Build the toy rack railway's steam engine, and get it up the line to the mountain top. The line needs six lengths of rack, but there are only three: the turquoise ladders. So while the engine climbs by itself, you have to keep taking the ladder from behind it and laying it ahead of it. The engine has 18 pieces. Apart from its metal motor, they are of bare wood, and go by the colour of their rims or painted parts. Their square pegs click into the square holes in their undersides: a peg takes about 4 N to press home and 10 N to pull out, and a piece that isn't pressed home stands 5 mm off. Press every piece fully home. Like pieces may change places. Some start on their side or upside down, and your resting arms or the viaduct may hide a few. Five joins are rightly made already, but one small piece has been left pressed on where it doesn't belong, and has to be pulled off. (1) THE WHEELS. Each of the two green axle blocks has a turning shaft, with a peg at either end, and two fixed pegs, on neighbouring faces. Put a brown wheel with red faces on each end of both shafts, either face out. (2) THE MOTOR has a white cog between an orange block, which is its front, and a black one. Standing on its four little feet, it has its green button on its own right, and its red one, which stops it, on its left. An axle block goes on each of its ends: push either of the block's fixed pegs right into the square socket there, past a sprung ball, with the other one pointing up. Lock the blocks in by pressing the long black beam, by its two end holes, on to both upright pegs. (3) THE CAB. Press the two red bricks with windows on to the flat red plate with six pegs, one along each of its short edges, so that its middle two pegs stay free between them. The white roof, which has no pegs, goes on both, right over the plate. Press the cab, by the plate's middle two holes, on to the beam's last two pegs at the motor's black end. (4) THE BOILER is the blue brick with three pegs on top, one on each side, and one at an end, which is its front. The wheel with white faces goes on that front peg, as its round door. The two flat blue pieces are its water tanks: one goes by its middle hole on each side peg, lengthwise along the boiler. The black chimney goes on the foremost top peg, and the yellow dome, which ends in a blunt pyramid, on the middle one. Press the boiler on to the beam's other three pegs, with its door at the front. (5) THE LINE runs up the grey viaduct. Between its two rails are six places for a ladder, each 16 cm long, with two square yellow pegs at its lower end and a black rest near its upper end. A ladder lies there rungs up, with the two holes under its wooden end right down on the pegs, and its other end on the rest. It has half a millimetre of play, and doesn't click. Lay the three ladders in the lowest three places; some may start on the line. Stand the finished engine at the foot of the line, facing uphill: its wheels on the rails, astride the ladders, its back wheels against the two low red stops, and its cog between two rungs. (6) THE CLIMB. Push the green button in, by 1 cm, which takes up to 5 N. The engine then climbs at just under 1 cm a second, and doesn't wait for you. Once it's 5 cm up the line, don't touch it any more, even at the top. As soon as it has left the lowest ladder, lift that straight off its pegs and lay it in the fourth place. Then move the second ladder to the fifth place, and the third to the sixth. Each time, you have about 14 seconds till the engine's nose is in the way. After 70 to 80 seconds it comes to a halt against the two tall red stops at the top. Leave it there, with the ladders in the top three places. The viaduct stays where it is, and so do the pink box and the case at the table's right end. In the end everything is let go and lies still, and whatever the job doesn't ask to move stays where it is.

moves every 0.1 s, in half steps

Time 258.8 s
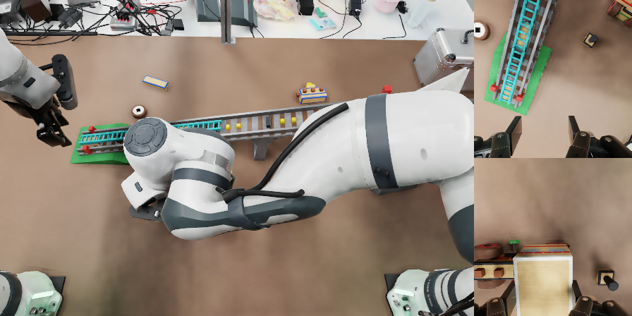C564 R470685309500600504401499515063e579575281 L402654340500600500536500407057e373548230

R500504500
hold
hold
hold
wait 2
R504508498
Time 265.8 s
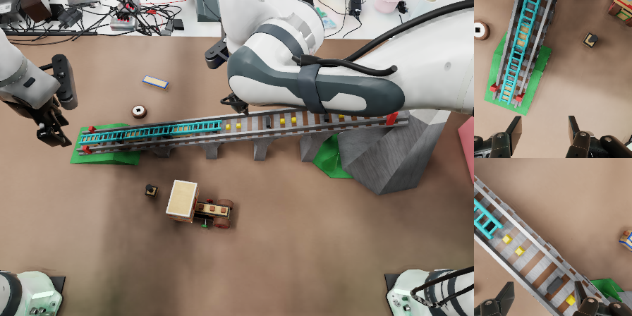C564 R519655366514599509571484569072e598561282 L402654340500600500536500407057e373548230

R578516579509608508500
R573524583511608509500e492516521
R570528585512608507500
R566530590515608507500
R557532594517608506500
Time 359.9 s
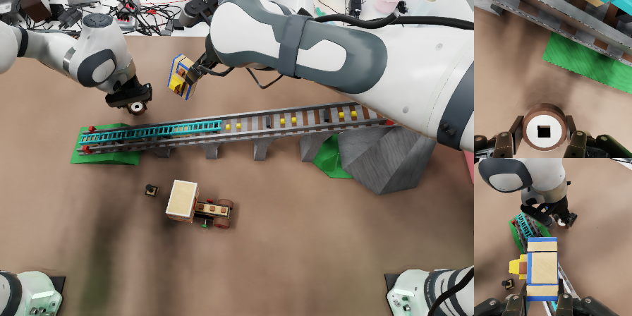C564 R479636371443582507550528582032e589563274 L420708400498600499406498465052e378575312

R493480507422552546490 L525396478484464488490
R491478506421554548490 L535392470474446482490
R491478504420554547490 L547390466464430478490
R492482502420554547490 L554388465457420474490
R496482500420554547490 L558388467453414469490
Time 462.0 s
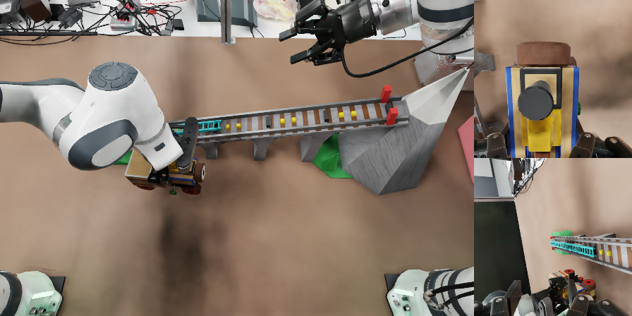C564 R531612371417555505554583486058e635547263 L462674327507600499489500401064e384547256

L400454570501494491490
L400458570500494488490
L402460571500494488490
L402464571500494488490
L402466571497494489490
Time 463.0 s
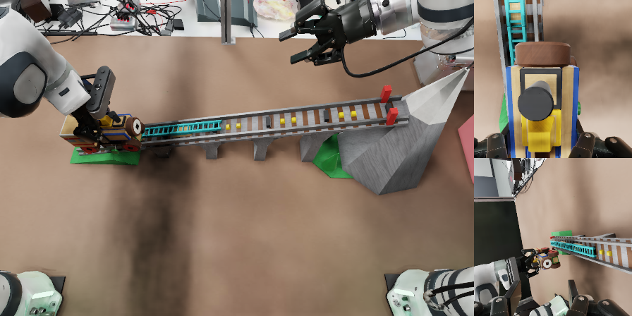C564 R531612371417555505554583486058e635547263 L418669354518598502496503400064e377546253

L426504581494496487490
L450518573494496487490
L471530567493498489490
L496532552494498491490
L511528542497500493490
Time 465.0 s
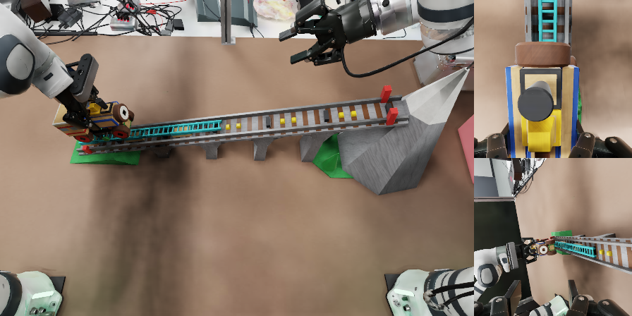C564 R531612371417555505554583486058e635547263 L409675366524597499498500400064e375547267

L499496497
L499496497
L499496497
L498496496
L499506497
L502514497
L505524496
L507534497
L507538500
L507542504502500501490
L507542507
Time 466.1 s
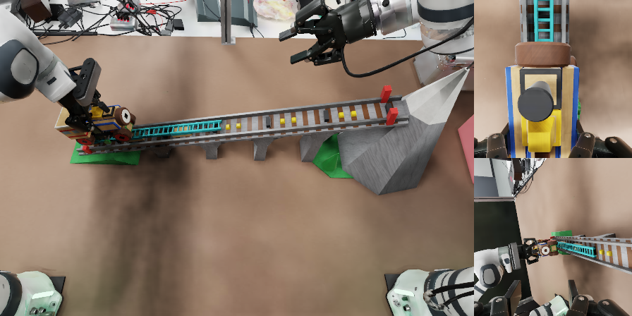C564 R531612371417555505554583486058e635547263 L409678365524597499498499400064e375548268

L507540507
L507536507
L507534507
L507532507
L507532507
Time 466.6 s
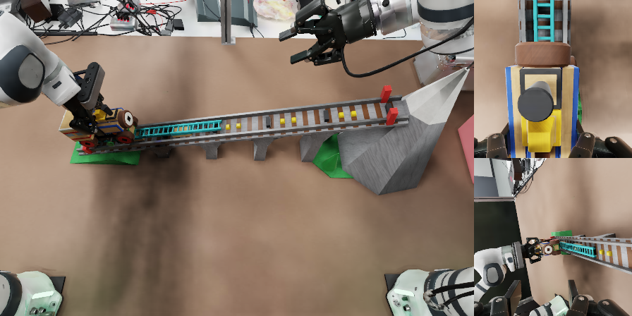C564 R531612371417555505554583486058e635547263 L410681365524597498498499400064e375548271

L507530507
L509530505
L507526504
L507522504
L506520506
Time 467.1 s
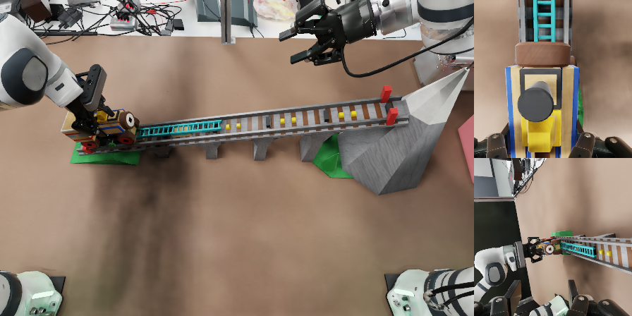C564 R531612371417555505554583486058e635547263 L410683365524597499498499400064e375549272

L505518503
L505518503
L505518503
L503512502
L502510501
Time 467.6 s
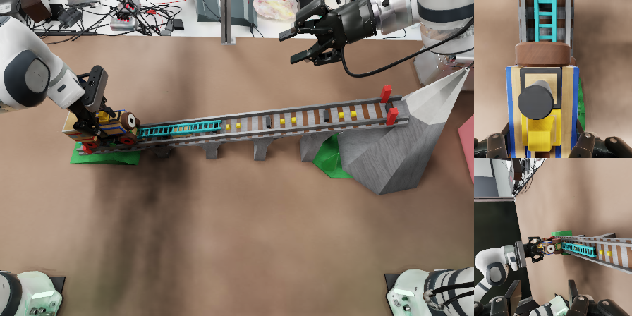C564 R531612371417555505554583486058e635547263 L411684366524597499498500400064e375549273

L502510501
L502510501
L502510501
L502510501
L502510501
L502510501
L502510501
L502510501
L502510501
L502506501
L501500498
L501500498500500500524
L500500500500500500524
L500500500500500500524
L499502497500500500517
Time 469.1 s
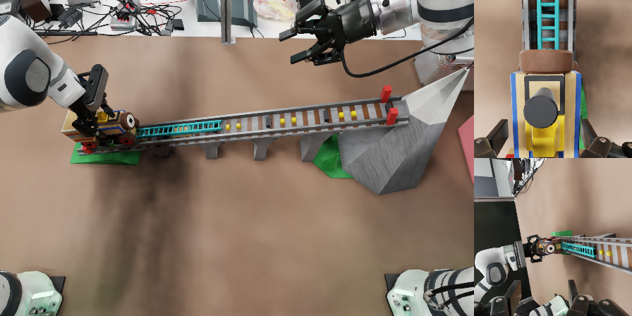C564 R531612371417555505554583486058e635547263 L411683367524597501498501400086e375549273

L495504492
L495506490
L493506489
L493506489
L495506490
L495504492
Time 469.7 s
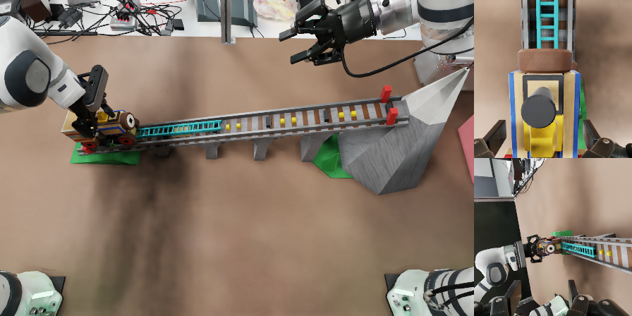C564 R531612371417555505554583486058e635547263 L411684366524597500498501400087e375549273

L496502495
hold
hold
hold
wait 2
R504504490504492498485 L498488499
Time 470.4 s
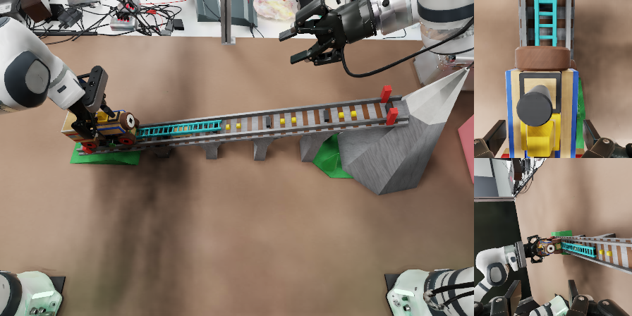C564 R531612371417555505554583486057e635547263 L411684366524597500499500400087e375549272

R505508480508486495485 L496476500
R514518450518466485486 L487450502
R523526425530450478500 L482430503
R531532397541432471500 L481404505500500500460
R535538378548420468500 L481388505502502501460
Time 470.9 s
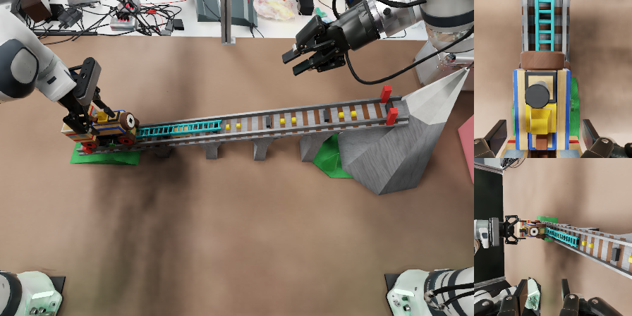C564 R534616361425566493565575512042e637547261 L409675365525597499498499400078e375547266

R537542363552414466500 L484366495500508507460
R537546356553410467500 L488350485499514513460
R538546354553408467500 L488356455494534529460
R538548354553408467500 L491368431490552543460
R542548356552408466500 L489408418491568553471
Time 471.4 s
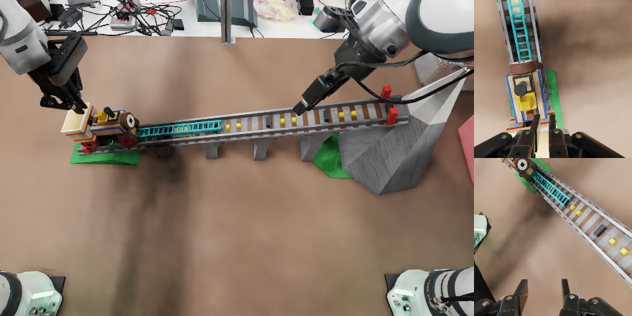C564 R540625337453587483558545568042e644547254 L408650356511599490479493402009e376546252

R543548357552408466500 L491444419490578558487
R543546362549410467500 L484480431492586559495
R543546369548414468500 L476500443492590559500
R540540386540424473500 L473514460496592556500
R537534403534434476500e547516447 L471522470499592556500
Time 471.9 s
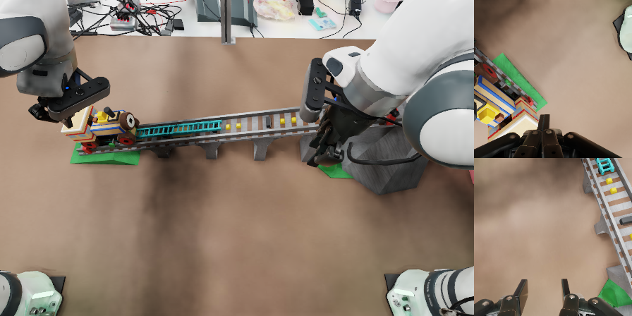C564 R546632315481598494520510597042e652548246 L405647342468594491439472426000e378546245

R531526430524452484500e535514458 L476532483501594555500
R527518456516466489500 L481538493504596554500
R524514477511478493500 L499554509509600550500
R520510491505486496500 L513570520511602547500
R517508496504490498500 L531600526511600542500
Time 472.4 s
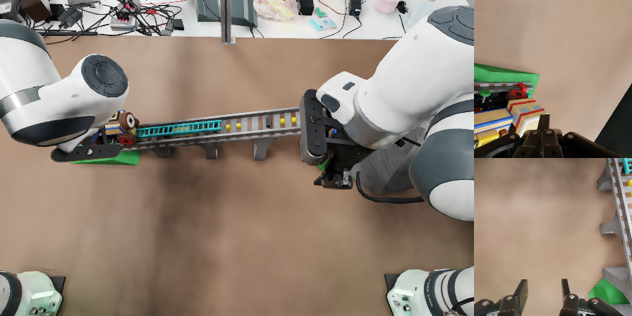C564 R548635308487599500505501600042e656549242 L403657341440577522421448467000e380546244

R514506497503492499500 L546628528512596538500
R514506497503492499500 L554654524508578529500
R514506497503492499500 L559674518503560518500
R513504498 L555666513498538508500
R510502499 L549652512494522499500
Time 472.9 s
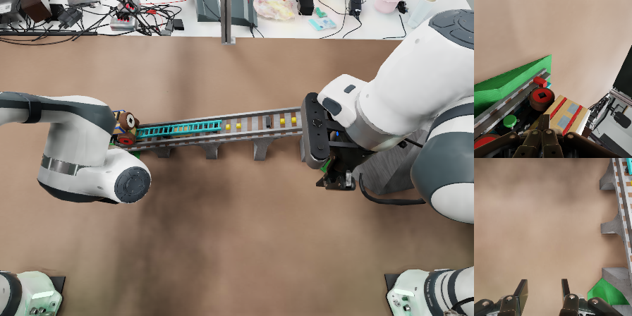C564 R549635307487599500502501600042e657550242 L407680343442562553426433497000e385547258

R506500499 L539616512493512496500
L533580515496506495500
L528544520
L525522520
R496500502 L522512518
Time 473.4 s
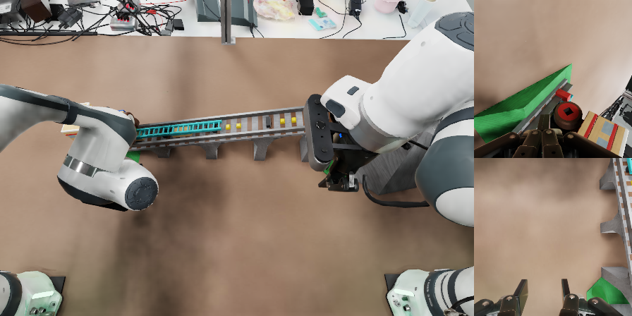C564 R550635307487599500501500600042e657550241 L409691343443564552425433501000e387551274

R496500502 L518508516
R496500502 L518510513
R496500502 L515512509
R496500502 L513512506
R496500502 L511512502
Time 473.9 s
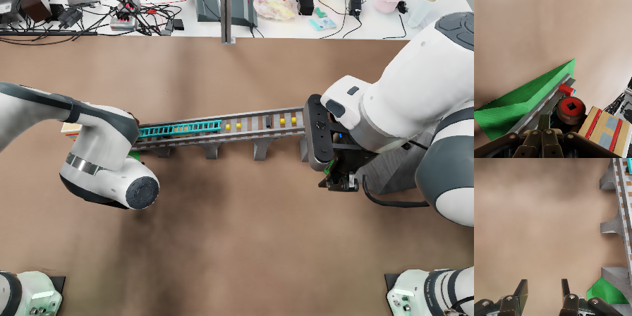C564 R550635307487599500501500600042e657550241 L411692345445564554425434501000e387551275

R496500502 L507508500
R496500502 L504502498
hold
L500494500
L498494499
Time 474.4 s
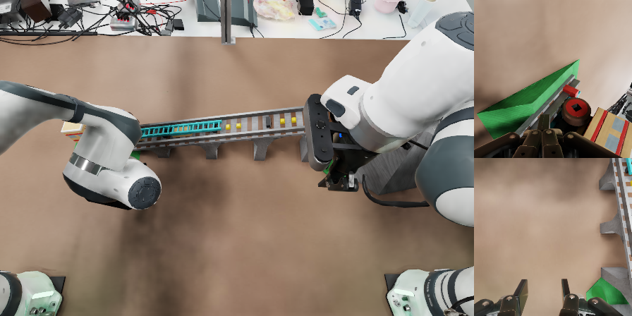C564 R550635307487599501501500600042e657550241 L412693345445564553424435502000e387552277

L497494501
L497494501
L497494501
L497494501
L497494501
L497494501
L498494508
L496496514
L498496522
L498500529
L499502528
L500504526
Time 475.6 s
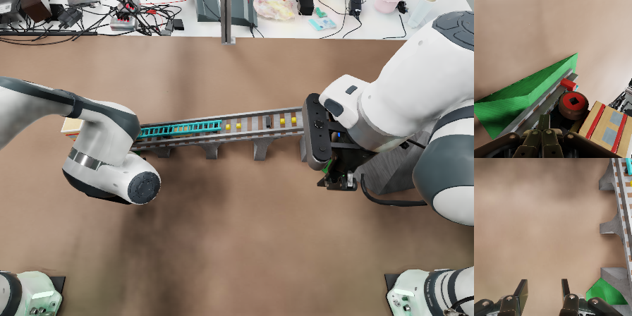C564 R550635307487599501501500600042e657550241 L411692349445563555424435500000e387552277

L502506527
L503506530497502501500
L504504535
L503504537496504502500
L503506537
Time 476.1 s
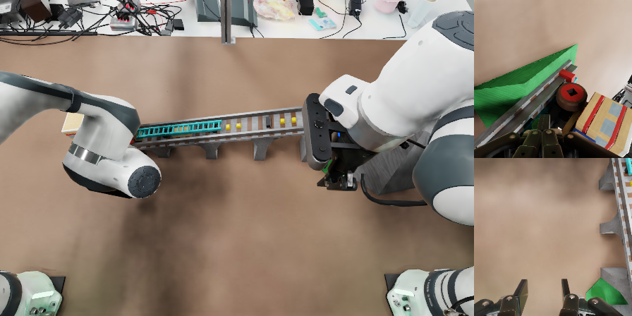C564 R550635307487599501501500600042e657550241 L412690353446563556424435498000e387552278

L503504542498504503500
L502506539
L502506534495502504500
L501512522493502503500
L500514519493502503500
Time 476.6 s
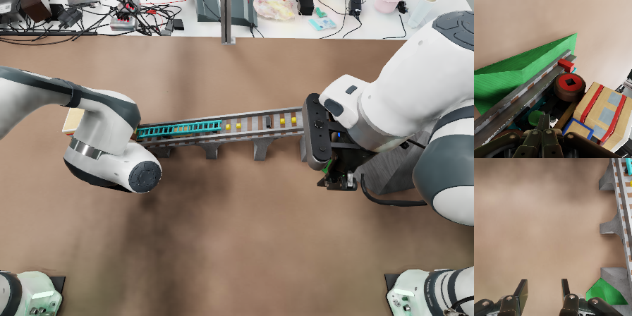C564 R550635307487599501501500600042e657550241 L412688357446561558424435497000e387552278

L496524495491500504500
L494532475488500504500
L494536449486500503500
L491538424486500503500
L494536419486498503500
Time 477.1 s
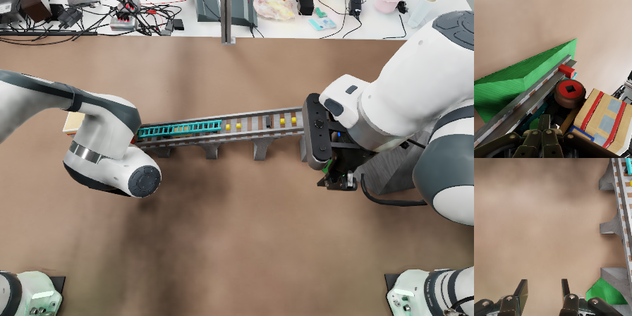C564 R550635307487599501501500600042e657550241 L412690353446562557424434500000e387552278

L496526427490498501500
L496504439493496500500
L492488448494496499500
L482458437496492495500
L475434426497488493500
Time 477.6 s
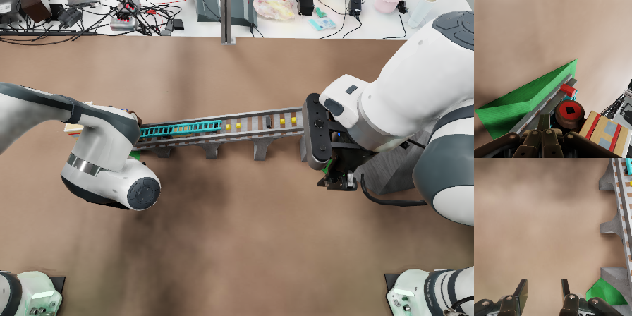C564 R550635307487599501501500600042e657550241 L411691343445565553424435499000e387551272

L459410418497480486540
L447392418498472480540
L428386430499456467540
L414388442501442456528
L407406464500432446515
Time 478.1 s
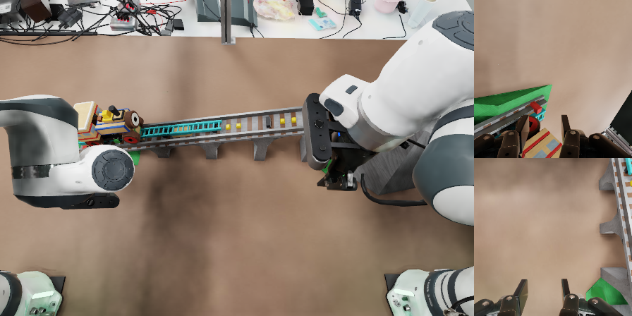C564 R550635307487599501501500600042e657550241 L401673331443575535418449475042e379547239

L409426479498426438500
L416452495498422435500
L422472504493420435500
L426488518492418436500
L426498532492418436500
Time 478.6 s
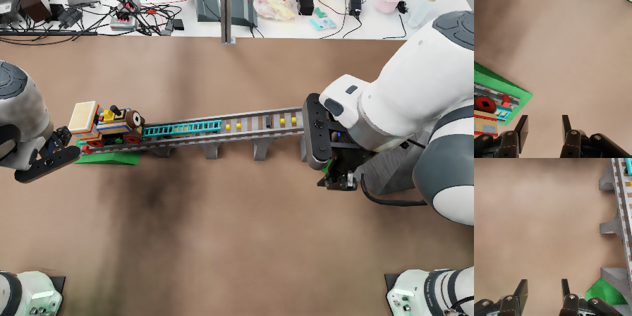C564 R550635307487599500501500600042e657550241 L385664331466594509429481432043e369550223

L432508552492416436500
L436514569493416435500
L441534593492416436500
L443554615492416436500
L453584638491426445500
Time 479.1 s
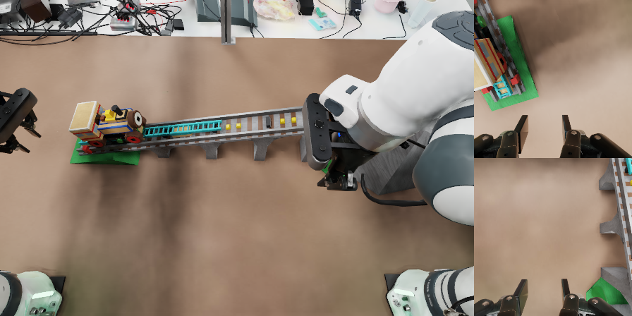C564 R550635307487599500501500600042e657550241 L373665342506600501473502404043e367548234

L459606651491438454500
L474612641490458470500
L486610625490474482500
L497586597494488491500
L503562572497496493500
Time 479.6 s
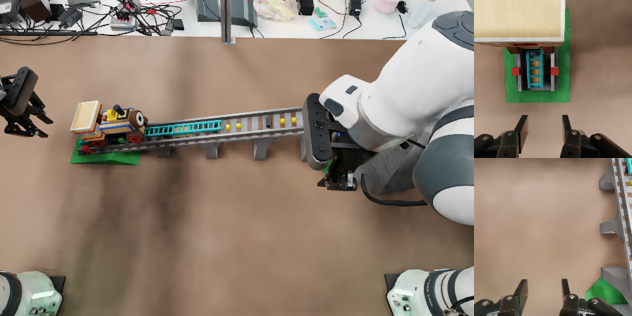C564 R550635307487599500501500600042e657550241 L369681362522598499498500400043e367547265

L504536547
L503518530
L502510520
L503508514
L501510510
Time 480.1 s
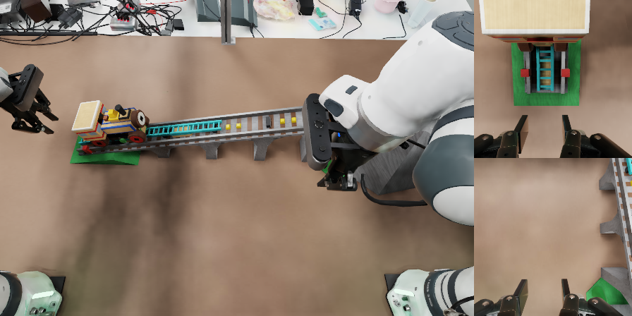C564 R550635307487599500501500600042e657550241 L370684366524597500498500400043e368548271

L498512508
L497510505
L495506504
L496502502
hold
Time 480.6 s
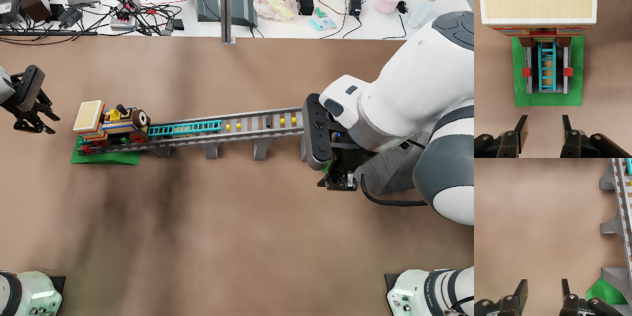C564 R550635307487599500501500600042e657550241 L370685367524597500498500400043e368549273

L498496499
L499496497
L502498497
L502498497
L503498495
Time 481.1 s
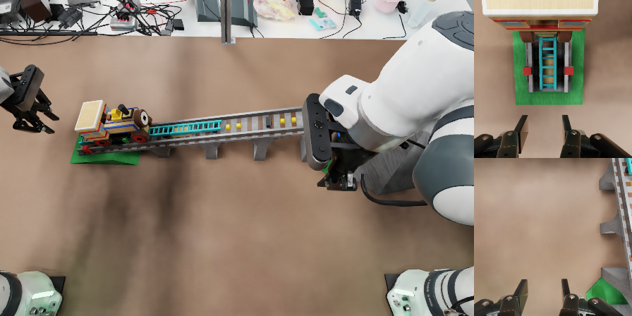C564 R550635307487599500501500600042e657550241 L369685367524597500498500400043e368549273

L503498495
L502498497
L502498497
L502498497
L500498496
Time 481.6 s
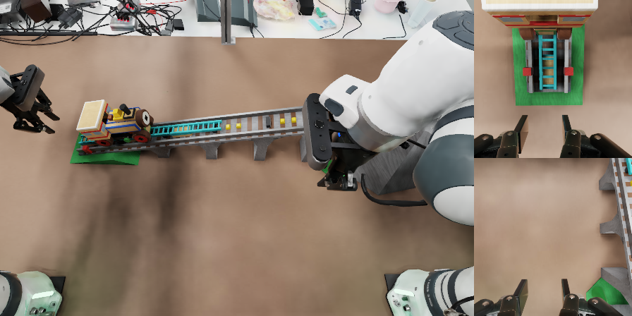C564 R550635307487599500501500600042e657550241 L370685367524597500498500400043e368549273

L500498496
L500498496
L500498496
L502498497
L502498497
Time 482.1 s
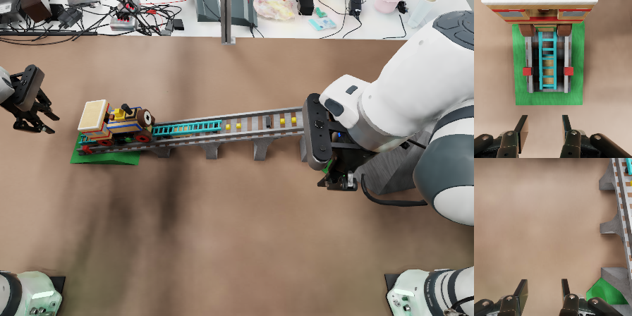C564 R550635307487599500501500600042e657550241 L370685367524597500498500400043e368549273

L502498497
L502498497
L501496498
L501496498
hold
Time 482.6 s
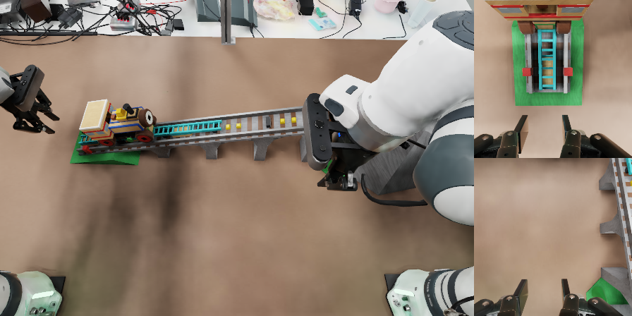C564 R550635307487599500501500600042e657550241 L370685367524597500498500400043e368549273

hold
hold
hold
hold
hold
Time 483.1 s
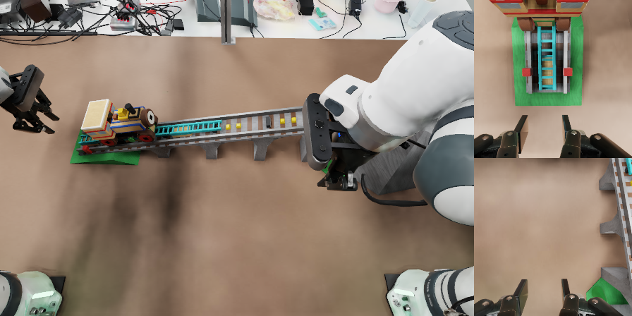C564 R550635307487599500501500600042e657550241 L370685366524597500498501400043e368549272

hold
hold
hold
hold
hold
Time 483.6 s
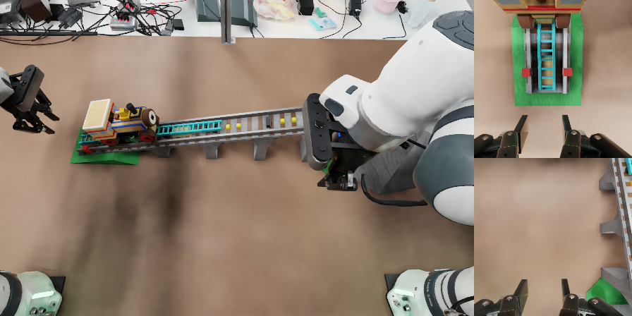C564 R550635307487599500501500600042e657550241 L370685366525597500498500400043e368549272

hold
hold
hold
hold
hold
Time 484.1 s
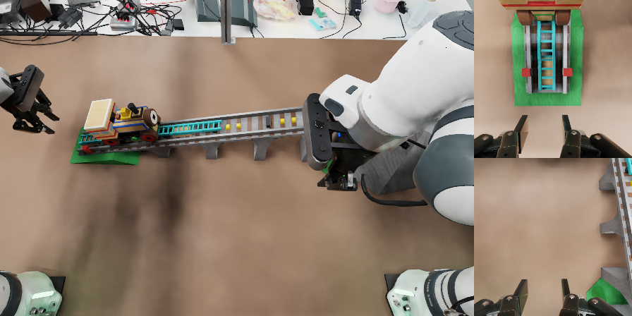C564 R550635307487599500501500600042e657550241 L370685366525597500498500400043e368549272

hold
hold
hold
hold
L507502500
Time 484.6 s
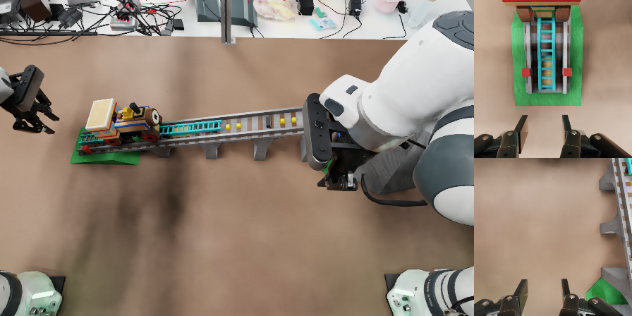C564 R550635307487599500501500600042e657550241 L370685366525597500498500400043e368549272

L516502501
L538508500
L557514500
L577526501
L589536501
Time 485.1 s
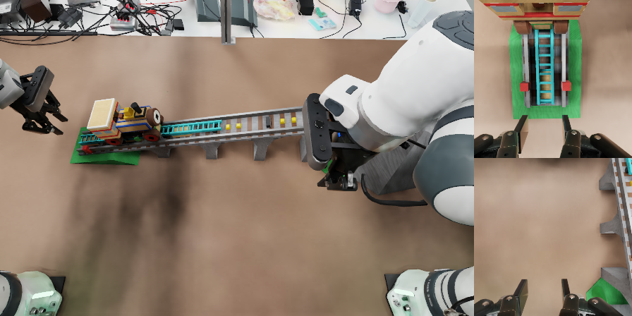C564 R550635307487599500501500600042e657550241 L376685366525597499497499400043e369549272

L588546502
L582552504
L562550506
L547544508
L527538510
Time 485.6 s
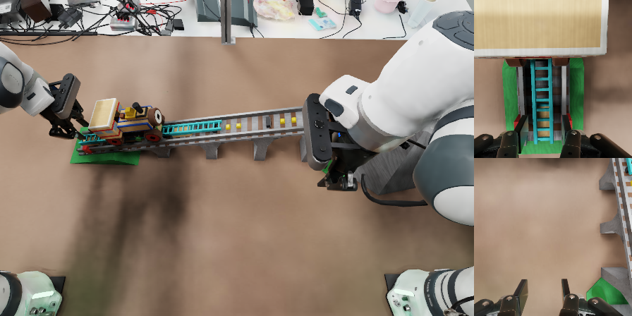C564 R550635307487599500501500600042e657550241 L391691365525597499497499400043e373550276

L515534509
L513542510
L513554510
L514558508
L514558508
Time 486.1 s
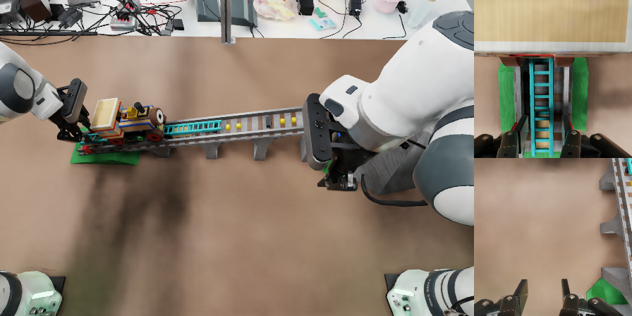C564 R550635307487599500501500600042e657550241 L393696365525597499499499400043e374551280

L509548508
L507538511
L504528512
L503520514
L503518514
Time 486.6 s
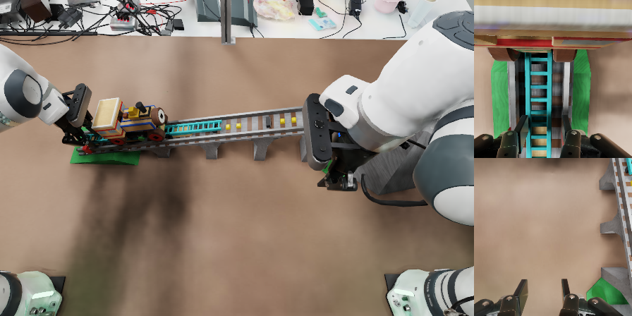C564 R550635307487599500501500600042e657550241 L394700364525597498500498400043e375553283

L503516514
L503516514
L503516514
L503516511
L502512508
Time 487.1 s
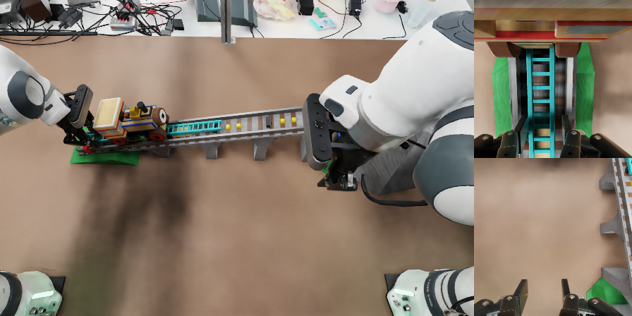C564 R550635307487599500501500600042e657550241 L395701365525597500498500400043e375553284

L500506507
L500502504
hold
L498496499
L497496498
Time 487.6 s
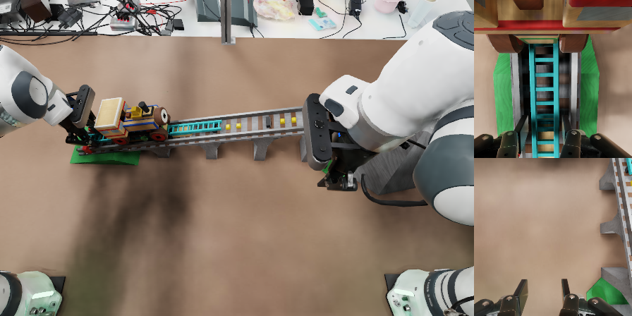C564 R550635307487599500501500600042e657550241 L395702366524597500498500400043e376554285

L497496498
L497496498
L498496496
L499496497
L499496497
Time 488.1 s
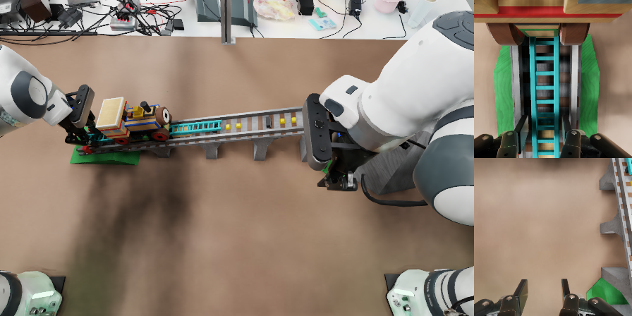C564 R550635307487599500501500600042e657550241 L394702366524597500498500400043e376554285

L500496496
L502496497
L502496497
L502496497
L499496497
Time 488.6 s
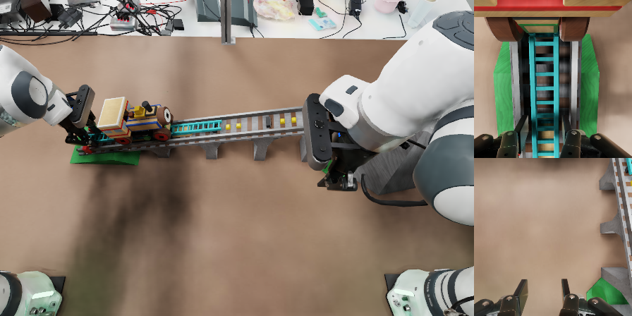C564 R550635307487599500501500600042e657550241 L395702366524597500498500400043e376554285

L499496497
L499496497
L500498496500500500460
L500500496500500500460
L499500494500500500460
